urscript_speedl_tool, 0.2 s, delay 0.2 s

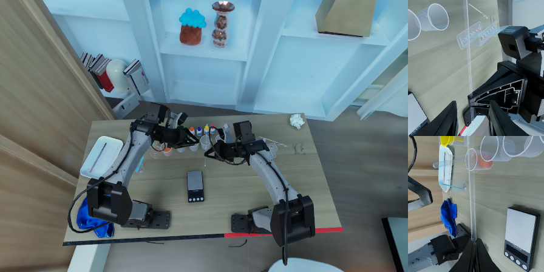R 22 805 343, -81 57 11, 58 81 7, 3. L -35 767 379, 83 55 5, 55 -82 -14, 31. Camera 987, 1 88 47, 100 -1 0

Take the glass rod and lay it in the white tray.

speedl(in_tool([-0.001, -0.001, -0.001, 0.02, -0.01, -0.02]), a=5) # right
rq_move(255) # right
speedl(in_tool([-0.002, -0.001, -0.001, 0.00, 0.00, 0.00]), a=5) # left
rq_move(172) # left
